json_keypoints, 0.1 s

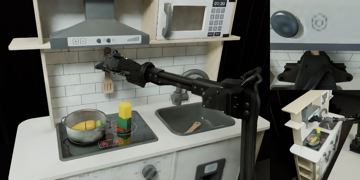R 468 121 239, 96 -5 -28, -5 -100 0, 17. Camera -185 330 451, 83 -39 -39, -41 -91 3
{"arm": {"points": [352.7, 126.9, 272.1, 468.8, 139.6, 238.7, 466.9, 102.8, 238.5]}}

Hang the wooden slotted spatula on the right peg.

{"arm": {"points": [359.9, 125.6, 272.0, 475.5, 129.1, 238.2, 474.3, 109.1, 238.2]}}
